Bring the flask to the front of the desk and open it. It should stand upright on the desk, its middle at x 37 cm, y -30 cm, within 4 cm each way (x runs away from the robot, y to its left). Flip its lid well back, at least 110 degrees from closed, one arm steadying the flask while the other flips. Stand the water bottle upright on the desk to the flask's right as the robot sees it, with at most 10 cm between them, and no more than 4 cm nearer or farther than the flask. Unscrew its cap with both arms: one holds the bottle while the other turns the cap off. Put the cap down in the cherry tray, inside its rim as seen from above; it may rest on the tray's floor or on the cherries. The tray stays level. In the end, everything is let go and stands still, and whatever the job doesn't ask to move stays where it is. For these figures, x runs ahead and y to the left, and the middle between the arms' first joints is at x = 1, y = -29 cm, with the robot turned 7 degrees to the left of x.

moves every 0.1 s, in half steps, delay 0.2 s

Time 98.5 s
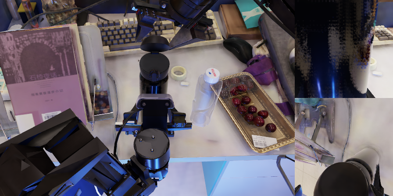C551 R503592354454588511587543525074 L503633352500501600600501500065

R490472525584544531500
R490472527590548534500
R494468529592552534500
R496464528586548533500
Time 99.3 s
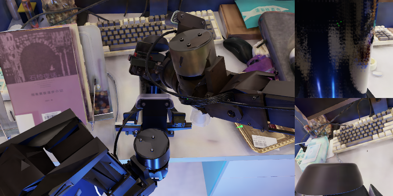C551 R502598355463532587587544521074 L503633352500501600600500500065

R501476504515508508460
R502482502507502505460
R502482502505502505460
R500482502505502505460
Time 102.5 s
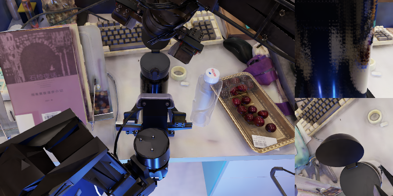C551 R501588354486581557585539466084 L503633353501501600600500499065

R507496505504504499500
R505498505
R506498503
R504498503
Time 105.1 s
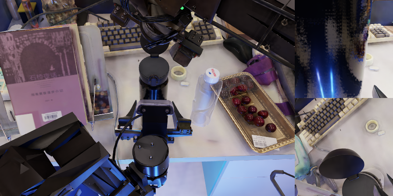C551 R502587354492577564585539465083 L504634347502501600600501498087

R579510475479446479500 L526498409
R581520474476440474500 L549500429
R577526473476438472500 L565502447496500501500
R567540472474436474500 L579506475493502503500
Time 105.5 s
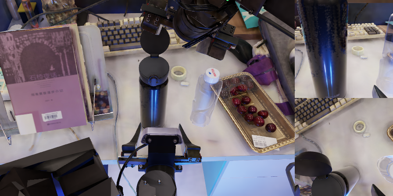C551 R514587352487582556593529479079 L506633332502501600600500498087

R567544474474436474500 L586512491489504506500
R556544478477440476500 L581516500489504506500
R547542481479446481500 L575516499491506507500
R533532483482458487500 L555518498493504507500
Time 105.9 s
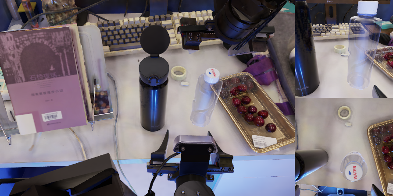C551 R530592348485591538599512510079 L521631326504502600600498496087

R522526485485468490500 L541514498493502505500
R508518489491480495500 L520512499495500503500
R497512491492490499500 L509512497
R493506493493496503500 L501512496
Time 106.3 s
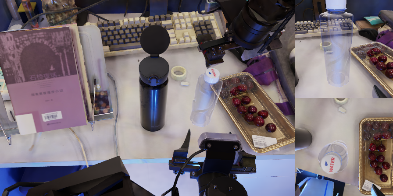C551 R540597346488596526594502535079 L533632327508506600600499492087

R493506495493498503500 L500510498
R493506495495498503500 L500510498
R493504495 L500508498
R495504495 L500506498
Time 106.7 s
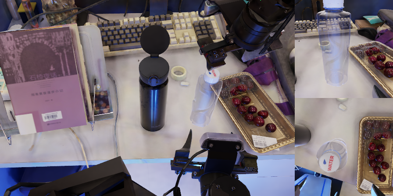C551 R540598346488596524593502538079 L534632326508507599600500492087

R496504497 L500504498
hold
hold
hold
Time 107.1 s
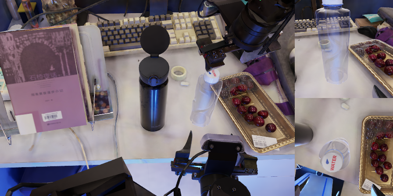C551 R540599346487596523592503538079 L534633326508507599600501492087

hold
R500502500495524503474 L501502522
R498504502493546507474 L501504545
R495506505488580512485 L500510579
R497506510486602514500 L499512599
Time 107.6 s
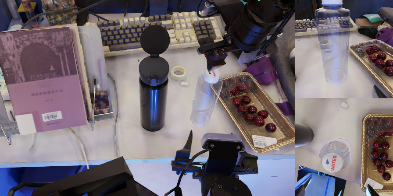C551 R539599345487597522595506531061 L534633328507507599600500493087

R499508510483616516500 L501512597
R499508508483620516500 L501510587
R497506506483620516500 L507508560500506502500
R497508506483620516500 L505506547
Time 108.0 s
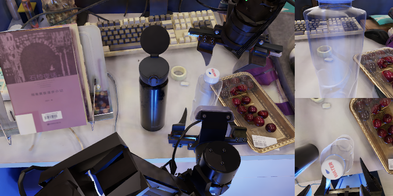C551 R536601347491598519595514471053 L533635346505507600600500495087

R499508506483620516500 L504504525500504502460
R499508506483620516500 L503502509500502502460
R497510504483618516500 L502500500500502502460
R499512504484618514500 L500498502500500500460
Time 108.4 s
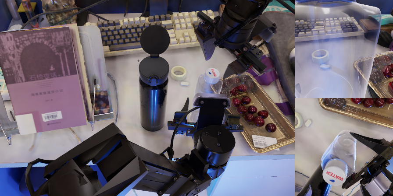C551 R534602349494599513549515414053 L534637353507508599600500493064

R499516504484614510500 L500500502500500500460
R501520504485610506500 L500500500500500500460
R502522500488598502500 L500498500500500500460
R504520501488588500500 L500498500500500500460
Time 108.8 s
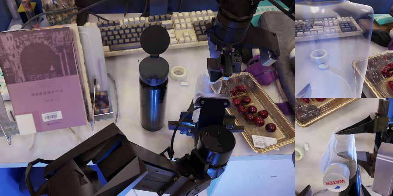C551 R532605352494600508481507402053 L534637353508508599600500492050

R504514501492566499500
R502512500494550499500
R504504499496528499460
R504502499498514500460
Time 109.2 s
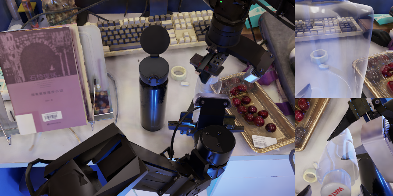C551 R533609354497600505440502420053 L534637353508508599600500492050

R504498499498504498461
R504498499498504498470
R504498499500504498470
R504498499500504498470
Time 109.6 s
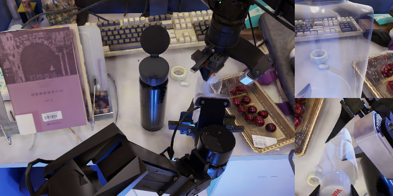C551 R533609354497600503432501427031 L534637353508508599600500492050

R504498499
R504498499
hold
hold
hold
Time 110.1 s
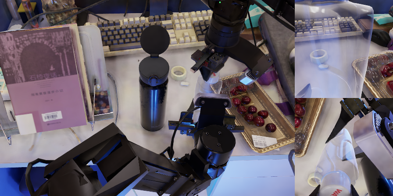C551 R533609354498600503431501427031 L534637353508508599600500492050

hold
R502500498500472500490
R500500500500444498490
R502498500503402496490
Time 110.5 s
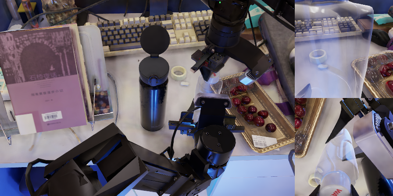C551 R533609354498600503431501428031 L535637353509508599600500491050

R502500500503376496490
R502498500503364494490
R502496502505362495490
R504494503505362495490
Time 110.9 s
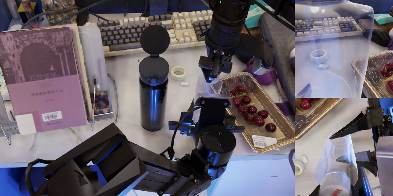C551 R532609352497600502479501402031 L534637353508508599600500492050

R503494505505362495490
R503492505505362495490
R501496504505362495490
R501500506503360494490
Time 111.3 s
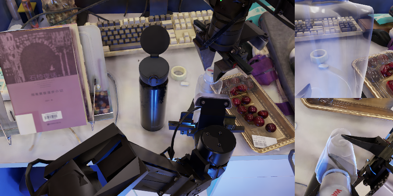C551 R533608350497600501556503417031 L534637353508508599600500492050

R501500506503360494490
R501500506503360494490
R499500504505362497490
R499500506505370497490
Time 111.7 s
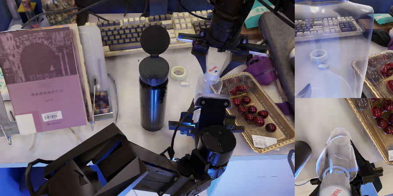C551 R535607348498600499599502484031 L534637353508508599600500492050

R499500506505380497490
R497492506508422499490
R497486506512462504490
R495480505513484506490
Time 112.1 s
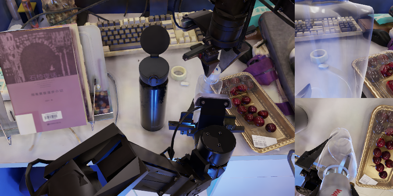C551 R536607349499600499588501548031 L534637353508508599600500492050

R495480507515490508490
R493490509509492505490
R493496509505492505490
R493500507504492503490
